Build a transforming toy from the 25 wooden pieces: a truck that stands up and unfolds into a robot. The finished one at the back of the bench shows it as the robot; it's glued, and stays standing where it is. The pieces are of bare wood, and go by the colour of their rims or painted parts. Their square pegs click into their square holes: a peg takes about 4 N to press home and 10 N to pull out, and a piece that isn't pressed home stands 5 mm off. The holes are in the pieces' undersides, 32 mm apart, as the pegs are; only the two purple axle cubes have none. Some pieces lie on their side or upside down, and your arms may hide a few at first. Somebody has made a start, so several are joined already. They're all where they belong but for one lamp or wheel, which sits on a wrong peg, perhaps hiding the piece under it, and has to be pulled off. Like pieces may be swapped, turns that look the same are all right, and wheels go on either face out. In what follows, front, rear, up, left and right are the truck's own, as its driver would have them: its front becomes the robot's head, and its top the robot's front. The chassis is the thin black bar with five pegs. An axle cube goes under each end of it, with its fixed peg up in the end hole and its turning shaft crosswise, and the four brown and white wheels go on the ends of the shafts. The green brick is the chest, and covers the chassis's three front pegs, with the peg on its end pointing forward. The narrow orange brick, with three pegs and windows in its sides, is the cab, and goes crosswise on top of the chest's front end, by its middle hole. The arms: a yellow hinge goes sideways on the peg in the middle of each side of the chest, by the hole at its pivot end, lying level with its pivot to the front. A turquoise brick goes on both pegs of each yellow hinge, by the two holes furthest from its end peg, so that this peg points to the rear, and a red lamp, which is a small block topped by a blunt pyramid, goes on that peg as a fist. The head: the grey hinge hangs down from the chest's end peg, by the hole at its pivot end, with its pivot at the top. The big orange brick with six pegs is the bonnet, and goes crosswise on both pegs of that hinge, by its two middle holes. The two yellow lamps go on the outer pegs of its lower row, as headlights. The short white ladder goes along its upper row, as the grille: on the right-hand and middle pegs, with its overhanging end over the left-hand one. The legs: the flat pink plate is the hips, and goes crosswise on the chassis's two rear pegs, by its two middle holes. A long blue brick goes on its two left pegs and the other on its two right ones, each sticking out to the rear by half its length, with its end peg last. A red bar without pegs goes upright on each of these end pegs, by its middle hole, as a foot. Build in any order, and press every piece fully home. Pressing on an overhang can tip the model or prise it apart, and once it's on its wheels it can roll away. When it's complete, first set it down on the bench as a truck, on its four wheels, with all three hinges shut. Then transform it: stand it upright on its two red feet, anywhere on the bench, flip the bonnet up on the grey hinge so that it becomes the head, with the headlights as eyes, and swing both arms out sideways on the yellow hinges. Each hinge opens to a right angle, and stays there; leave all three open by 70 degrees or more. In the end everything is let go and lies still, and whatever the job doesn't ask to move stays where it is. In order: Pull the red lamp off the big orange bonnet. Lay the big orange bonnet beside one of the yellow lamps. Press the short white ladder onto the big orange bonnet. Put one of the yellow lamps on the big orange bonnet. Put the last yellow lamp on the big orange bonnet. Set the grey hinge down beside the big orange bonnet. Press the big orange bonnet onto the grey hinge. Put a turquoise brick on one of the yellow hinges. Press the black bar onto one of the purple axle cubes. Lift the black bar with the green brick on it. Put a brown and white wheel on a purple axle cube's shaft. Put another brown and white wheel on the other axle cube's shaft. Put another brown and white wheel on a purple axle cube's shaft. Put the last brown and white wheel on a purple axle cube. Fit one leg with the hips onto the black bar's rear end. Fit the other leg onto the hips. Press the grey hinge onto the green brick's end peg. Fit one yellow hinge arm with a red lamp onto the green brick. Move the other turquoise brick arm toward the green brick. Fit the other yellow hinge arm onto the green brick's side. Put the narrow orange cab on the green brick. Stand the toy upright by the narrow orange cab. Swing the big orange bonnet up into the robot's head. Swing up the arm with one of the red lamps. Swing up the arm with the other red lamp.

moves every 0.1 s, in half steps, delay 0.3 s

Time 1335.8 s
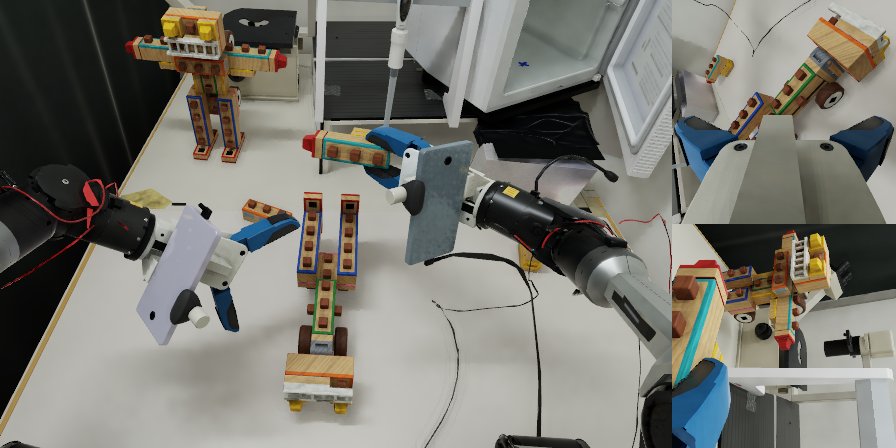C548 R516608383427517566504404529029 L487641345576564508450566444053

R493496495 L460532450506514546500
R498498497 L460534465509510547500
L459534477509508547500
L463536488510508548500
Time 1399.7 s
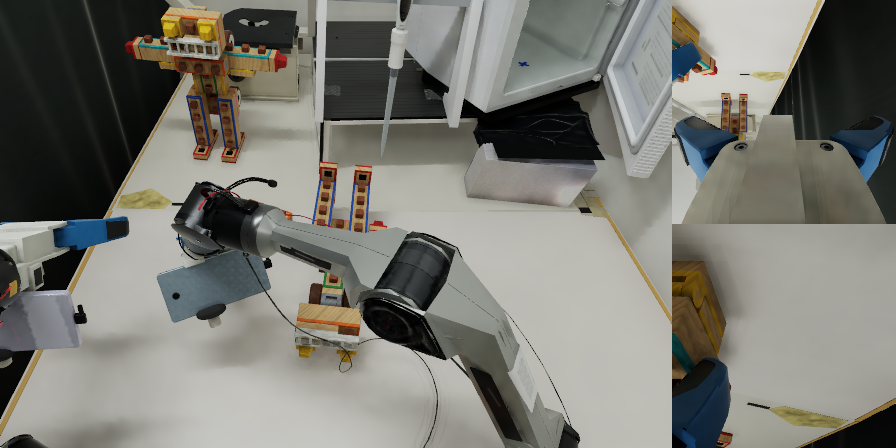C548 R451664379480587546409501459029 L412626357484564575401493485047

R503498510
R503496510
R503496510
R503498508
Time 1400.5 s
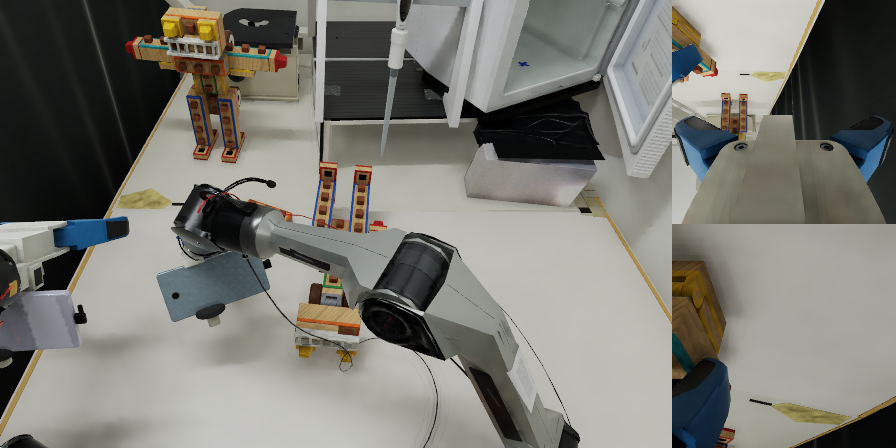C548 R451664380481586548408502460029 L412626357484564575401493485047

R500498500500500500525 L508502507497510512506
R500498500500500500525 L516504513491518525506
R502476493500500500520 L522506518489526534500
R506454485 L522502521490530539500
R526440469502506499500 L516498518490526536500
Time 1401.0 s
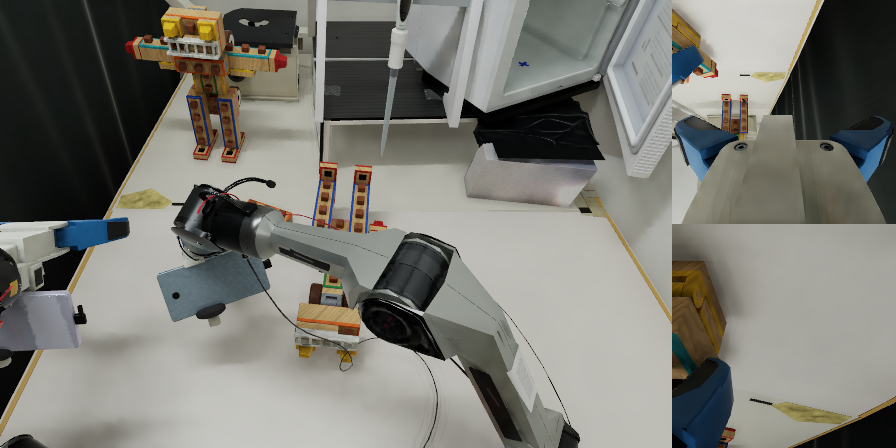C548 R451664380481586548409502460033 L412627357484565575401493486050

R541430452502512499500 L515496516492524532500
R546438446500514497500 L513496513494520528500
R558454444500520497500 L509498511493520526500
R569464446501522494500 L509500511493518526500
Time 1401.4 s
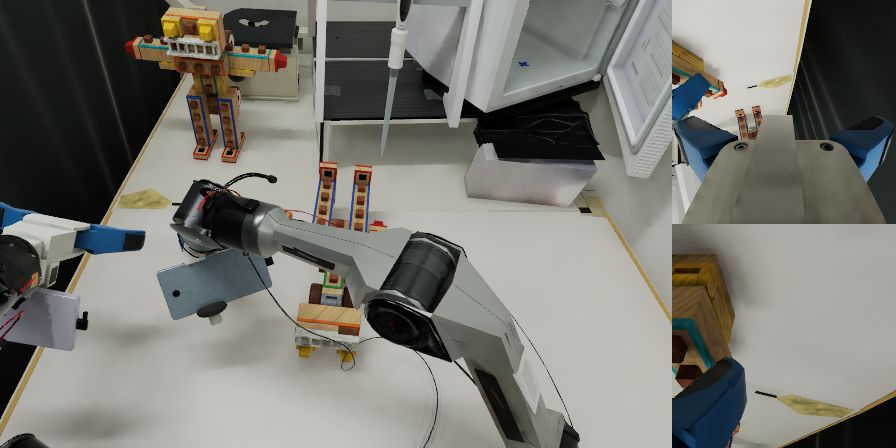C548 R453659379482585549408503461053 L416629361484567572404473504052

R578468444503524495500 L511500511493518526500
R559474461502518496500 L506498508496512518500
R561474465503520498500 L506498508496512518500
R570474463506520498500 L506500508495516522500
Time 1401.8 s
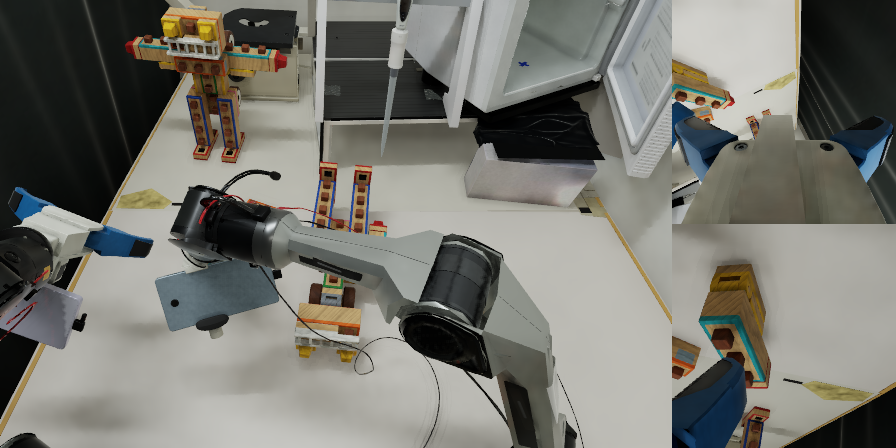C548 R460652370487585552405504469053 L419630362483568571410460517052

R583472457509524498500 L511500511494518525500
R564476468506518498500 L506498508495514519500
R567480472507520499500 L507496509496514518500
R577482472508522501500 L509498508496516521500
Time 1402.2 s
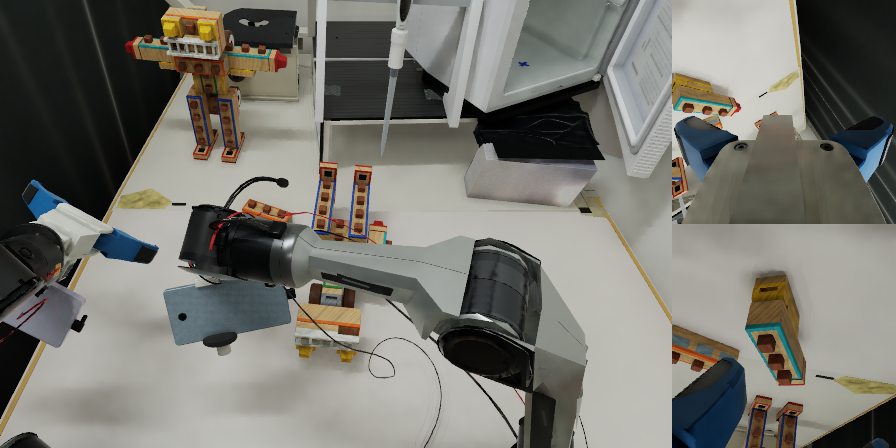C548 R469648364492583555402505479053 L421631364483569571416452526052

R594482467511526501500 L513500510493518523500
R573484476508520501500 L509498508496512518500
R574492480510520500500 L507498509496512518500
R582498481511520501500 L506500508495514519500
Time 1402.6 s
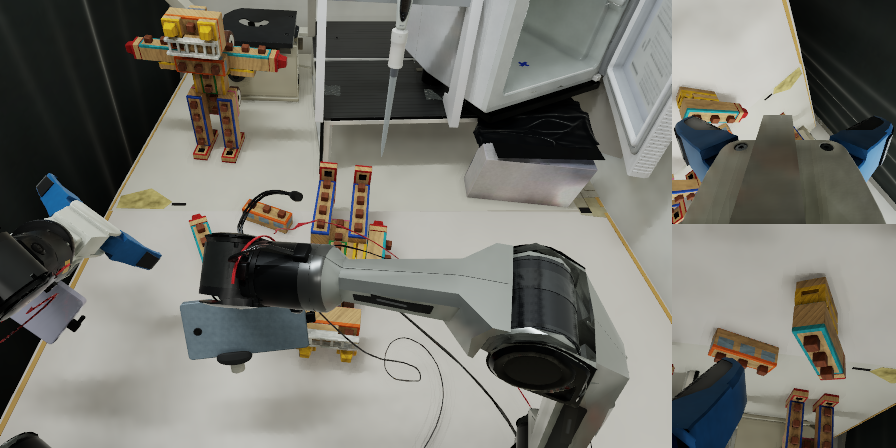C548 R477645360496581559401505487053 L423632364482569570422446533052

R597504477514522502500 L509502508493518523500
R576500483510518500500 L508500507495514519500
R575504489510518503500 L511500507496514521500
R583508489512518503500 L512502509494518525500
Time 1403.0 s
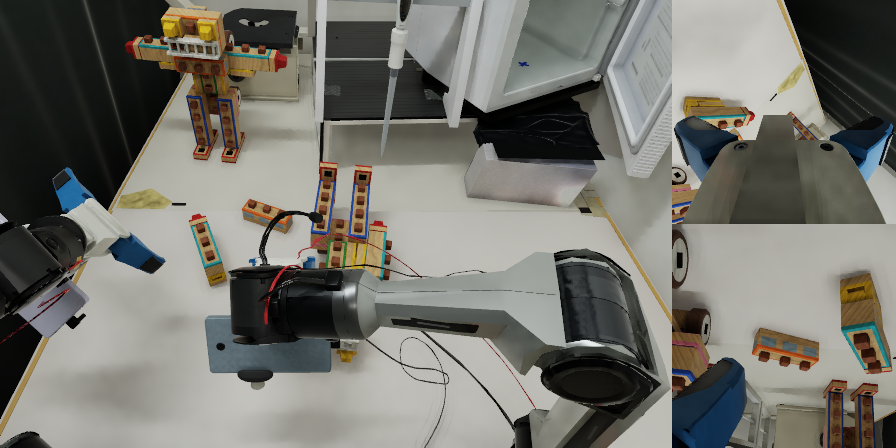C548 R490645355501577564400503498053 L425633366482570569433440543052

R580510488512518503500 L509502508493518523500
R553504494508512501500 L512504509492522529500
R529496498506506501500 L517506509492524532500
R518492501 L520510510490528536500
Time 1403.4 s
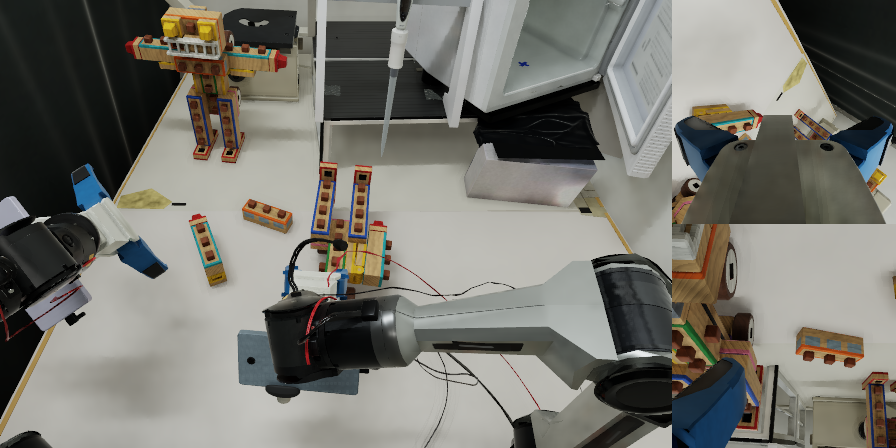C548 R500646353505574568400501506053 L428634367481570569442435550052

R514492502 L519510511490530536500
R513492500 L517510509490530536500
R513494500 L520510510490530536500
R513494500 L521510511490530536500
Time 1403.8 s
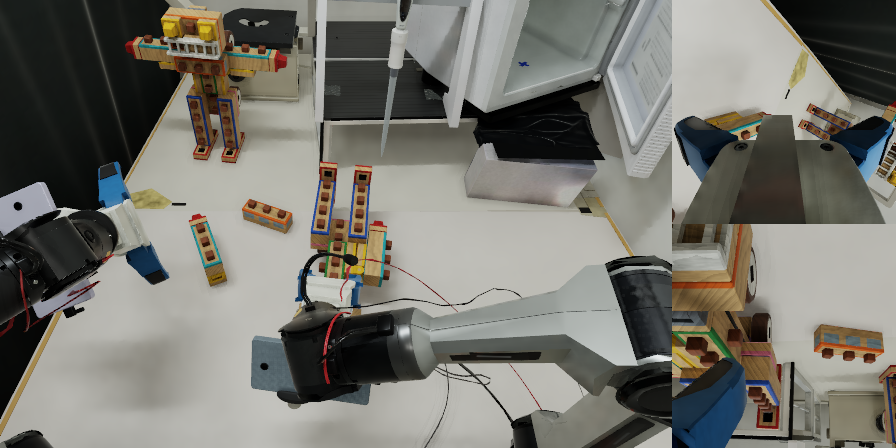C548 R505647352506571570400499510053 L432637369480571568464431562052

R511496501 L520508510490530539500
R508498501 L519510508490530539500
R504498499 L518510506490530539500
L515510506490530536500
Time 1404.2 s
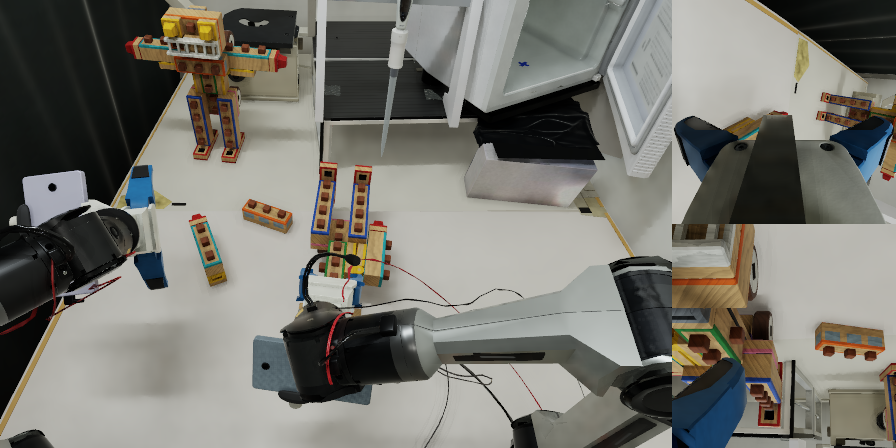C548 R505647352506571570401498510053 L436640370479572567486430570052

L515512506490530536500
L517512505490532536500
L518512506491532537500
L518512506490532539500
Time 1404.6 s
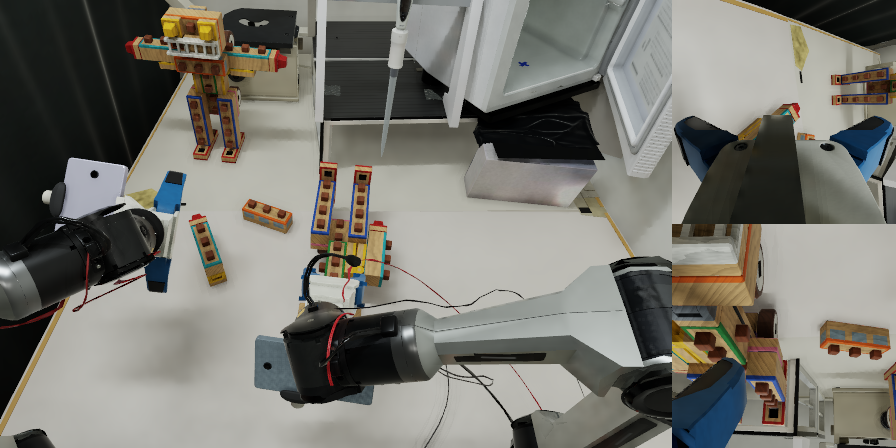C548 R506646352507571570401499511053 L440644371478572566513436575052

L518510506491532537500
L514510504490530539500
L512512503490530539500
L512512503490530539500
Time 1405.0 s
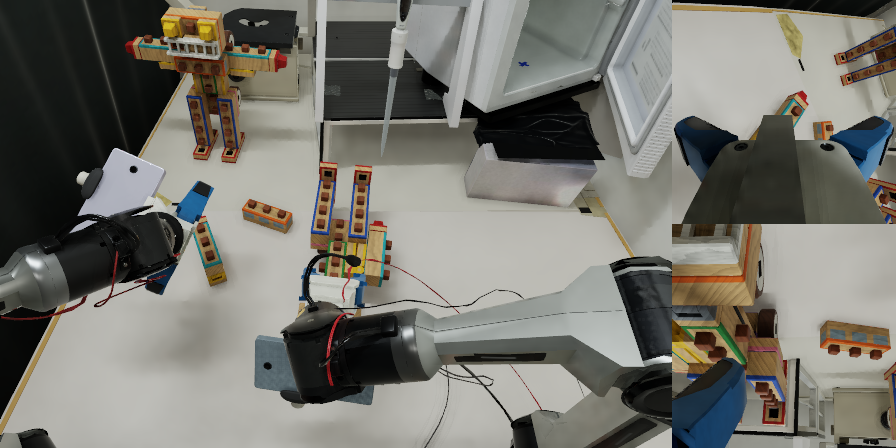C548 R506646352507571570401499511053 L445648372477572565542447574052

L512512503491530537500
L512512503491530537500
L512510503491530537500
L504504502493520526500
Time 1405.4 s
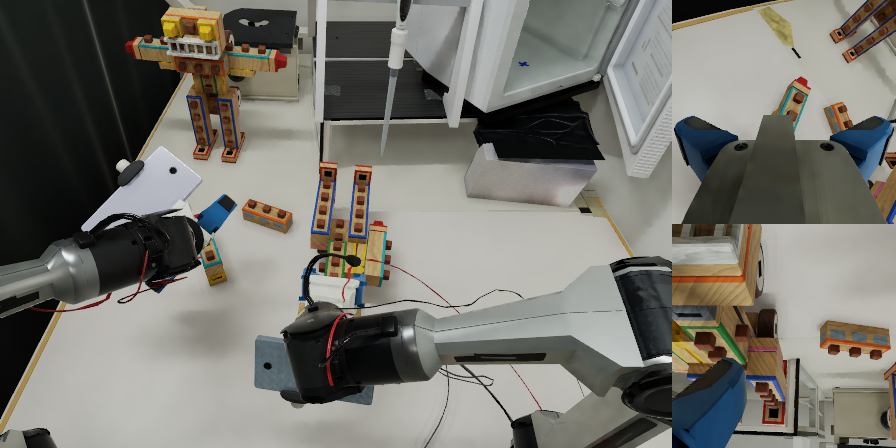C548 R506646352507571570401499511053 L448651372475572565561460568052

L501502502494518525500
L501502502494518525500
L503504500494518525500
L504504502494520525500
